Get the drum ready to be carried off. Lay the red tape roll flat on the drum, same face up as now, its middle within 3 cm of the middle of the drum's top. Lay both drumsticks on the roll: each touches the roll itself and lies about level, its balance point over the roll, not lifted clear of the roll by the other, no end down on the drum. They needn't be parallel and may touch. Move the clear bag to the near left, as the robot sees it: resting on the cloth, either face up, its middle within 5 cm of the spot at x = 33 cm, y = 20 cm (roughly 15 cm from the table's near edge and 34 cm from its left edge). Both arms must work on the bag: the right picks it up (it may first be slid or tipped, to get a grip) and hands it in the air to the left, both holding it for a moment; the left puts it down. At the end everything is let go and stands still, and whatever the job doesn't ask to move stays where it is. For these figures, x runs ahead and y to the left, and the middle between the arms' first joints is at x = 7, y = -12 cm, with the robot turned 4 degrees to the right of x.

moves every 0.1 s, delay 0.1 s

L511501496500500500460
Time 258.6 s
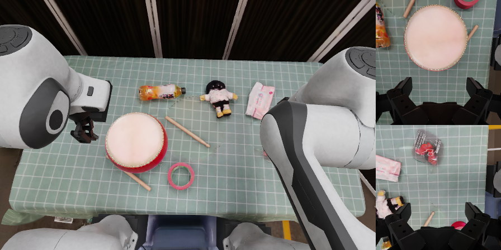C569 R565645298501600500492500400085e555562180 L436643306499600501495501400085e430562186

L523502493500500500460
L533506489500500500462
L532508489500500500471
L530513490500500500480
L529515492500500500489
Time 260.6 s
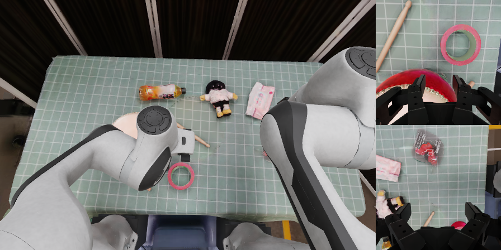C569 R565645298501600500492500400085e555562180 L486685290499600500495500400044e436555207

L512513497
L512513497
L515517495
L510511498
L506507500
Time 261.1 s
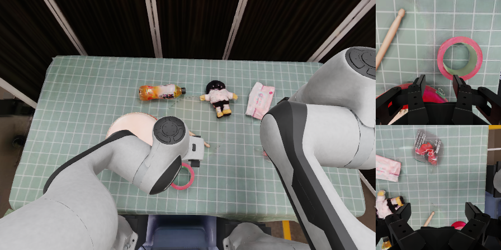C569 R565645298501600500492500400085e555562180 L491691288500600500495500400044e440554215

L506507499
L507509498
L506507499
L504505500
L505506499
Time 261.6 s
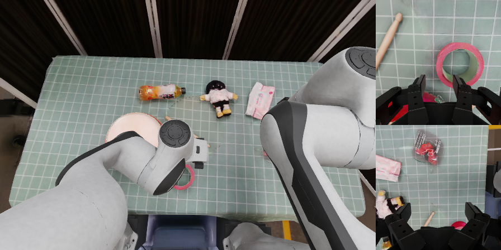C569 R565645298501600500492500400085e555562180 L494695287500600500495500400044e442554220

L505507499
L504506500
L502503501
hold
hold
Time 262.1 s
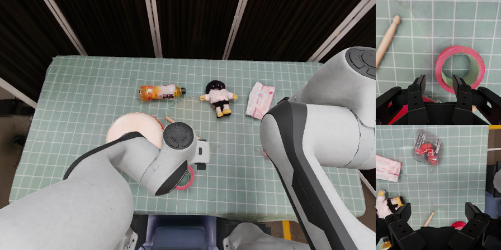C569 R565645298501600500492500400085e555562180 L496697287500600500496500400044e444554223

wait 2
L500509500
L500518500
L500524500
L500521501
L500515501
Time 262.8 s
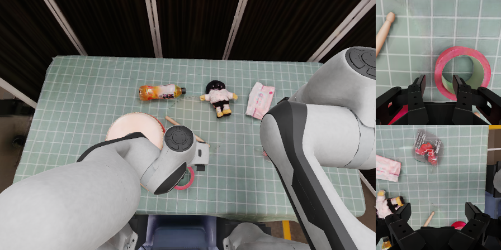C569 R565645298501600500492500400085e555562180 L496704287500600500496500400044e446554231

L500508501
L501507501
L500507501
L500509500
L499508500
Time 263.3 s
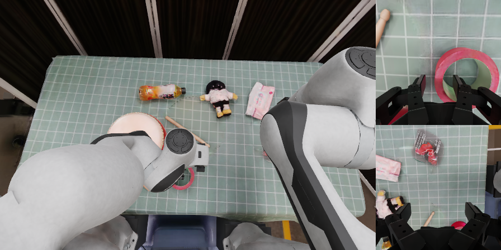C569 R565645298501600500492500400085e555562180 L496709287499600500496500400044e448556238

L500507501
L500507501
L500506501
L500503501
hold
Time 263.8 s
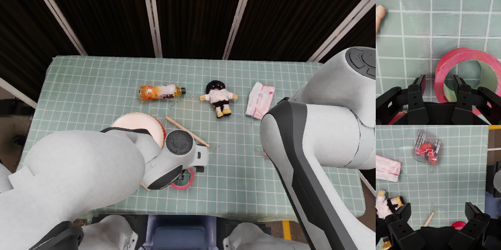C569 R565645298501600500492500400085e555562180 L496712287500600500496500400044e448557244

hold
hold
hold
L499500499500500500460
L499500499500500500460
L500500500500500500460
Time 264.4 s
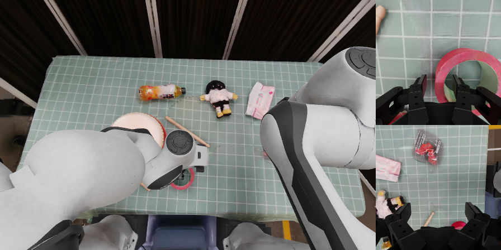C569 R565645298501600500492500400085e555562180 L496712287500600500496500400036e448557244

L500500501500500500468
L500500500500500500477
L500500499500500500485
L500501499500500500486
L500501499500500500486
L500494500
L500488500
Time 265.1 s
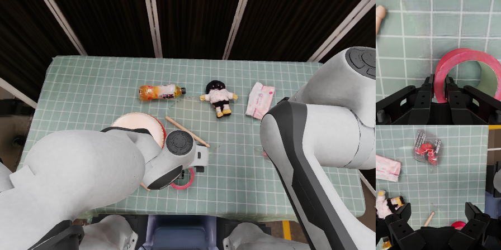C569 R565645298501600500492500400085e555562180 L496712287500600500496500400014e448557242

L499470500
L499457501
L495447503
L491446505
L485447510
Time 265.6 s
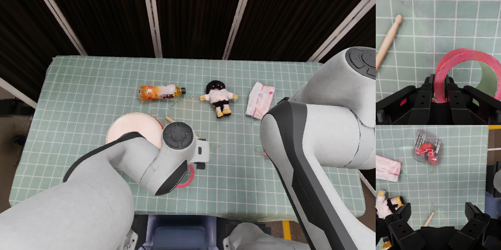C569 R565645298501600500492500400085e555562180 L494694288499600501496501400014e443554219

L484448513
L480456516
L475463518
L471477520
L473485520
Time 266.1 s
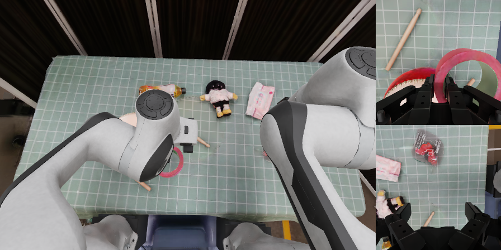C569 R565645298501600500492500400085e555562180 L484671296500600500496500400014e435556201

L475494519
L474496521
L473498522
L473498522
L473499521
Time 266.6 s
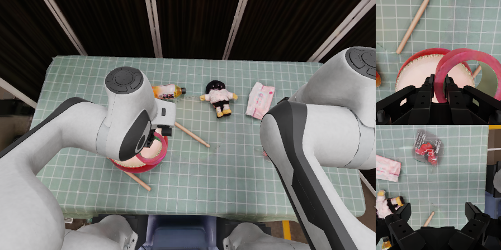C569 R565645298501600500492500400085e555562180 L470668306500600500496500400014e435555203

L474499521
L473499522
L473499522
L484499514
L489506510
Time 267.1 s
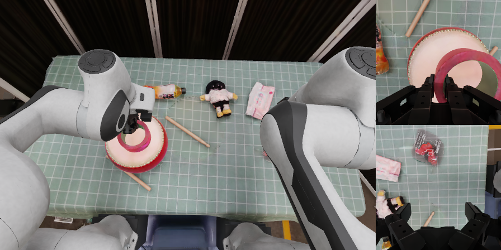C569 R565645298501600500492500400085e555562180 L456668316500600500496500400014e436554210

L490511509
L487512511
L492511507
L500509503
L501509501
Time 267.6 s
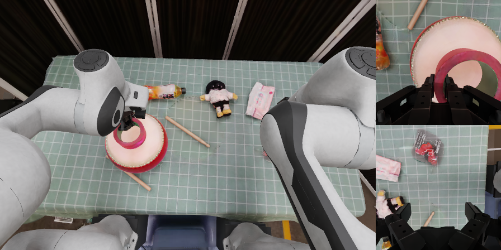C569 R565645298501600500492500400085e555562180 L452674319500600500496500400014e436553216

L500509501
L499506502
L499504502
L499504502
L499506501
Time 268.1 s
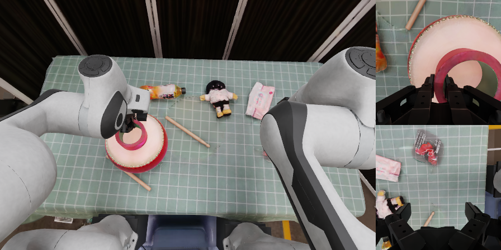C569 R565645298501600500492500400085e555562180 L452678319500600500496500400014e436553219

L499507501
L500504502
L500500502
hold
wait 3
L500500501500500500522
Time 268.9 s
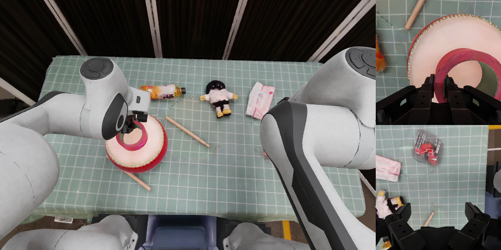C569 R565645298501600500492500400085e555562180 L452679319500600500496500400015e436553220

L499500501500500500522
L499500500500500500522
L500499500500500500514
L500485500500501500505
L500472500
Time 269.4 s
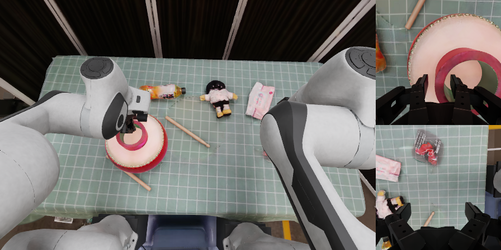C569 R565645298501600500492500400085e555562180 L452679319500600500495500400036e436553220

L503456499500505500500
L506452498499509500500
L519470500499509500500
L529489502499508500500
L534509502499508500500
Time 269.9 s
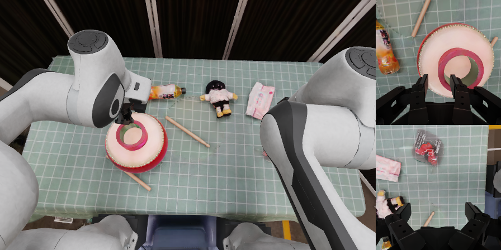C569 R565645298501600500492500400085e555562180 L459661320499600500482500402036e436554212

L532513504500507499500
L526517504500507499500
L525522503500507499500
L524525503500507500500
L524524504500507500500
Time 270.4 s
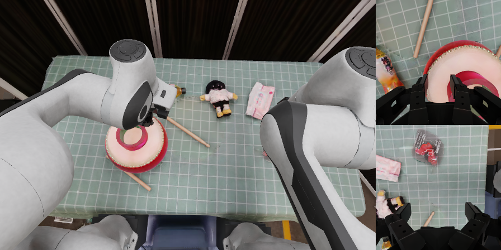C569 R565645298501600500492500400085e555562180 L472670321499600500470500405036e438553221

L523523503500507500500
L523523503500507499500
L522523503500507500500
L523523503500506500500
L523523504500506500500
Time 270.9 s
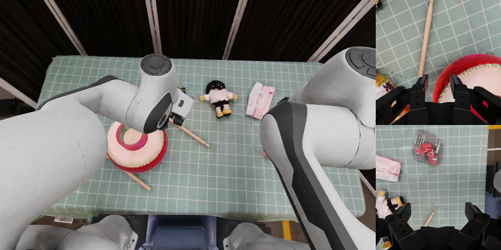C569 R565645298501600500492500400085e555562180 L484682323499600500457500410036e441554234

L523524503500507500500
L513514503501504500500
L512511503501503500500
L511511502500504500500
L514515501500504500500
